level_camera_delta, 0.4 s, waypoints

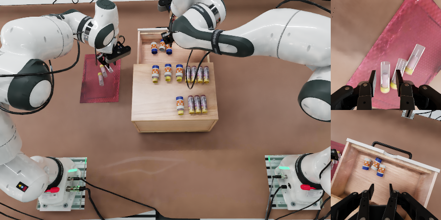R 21 813 583, -12 98 14, 94 6 34, 45. L -302 970 573, -19 97 -15, -77 -24 -59, 35. Camera 1046, -3 95 32, 100 3 0

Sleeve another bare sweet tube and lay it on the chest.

R481552511493522505501 L500500500500500500501
